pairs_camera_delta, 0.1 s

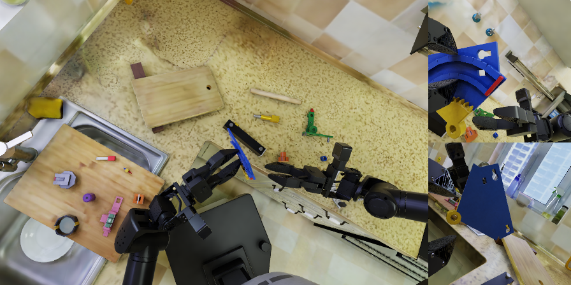R 170 89 679, -98 -18 1, 7 -32 95, 61. L 65 41 623, 81 -56 18, 31 67 67, 38. Camera 799, 14 -19 -97

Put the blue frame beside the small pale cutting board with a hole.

R: position x=-4 y=-13 z=+5 rotation rx=+0.3 ry=+2.8 rz=-1.0 grip=+1 | L: position x=+1 y=+0 z=+2 rotation rx=+5.9 ry=-6.3 rz=+3.7 grip=-38
